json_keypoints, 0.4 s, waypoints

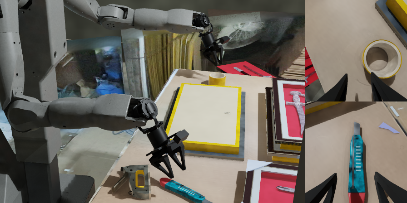R 665 -521 70, 54 -35 -76, -53 -85 1, 61. L 775 404 91, 44 -30 -85, -58 -82 -1, 37. Base. Camera 767 -1769 892, -13 90 -42, 99 14 0
{"right": {"points": [599.6, -478.5, 161.7, 686.2, -486.4, 69.6, 643.1, -554.8, 70.5]}, "left": {"points": [722.2, 439.9, 193.0, 758.2, 380.9, 90.9, 791.0, 427.3, 91.5]}, "base": [0.0, 0.0, 0.000]}

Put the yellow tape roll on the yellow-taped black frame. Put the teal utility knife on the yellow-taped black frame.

{"right": {"points": [599.6, -478.6, 161.7, 686.5, -486.4, 69.8, 643.0, -555.2, 70.6]}, "left": {"points": [722.0, 439.9, 193.0, 758.0, 380.5, 90.9, 791.3, 427.7, 91.5]}, "base": [3.7, 0.3, 0.000]}
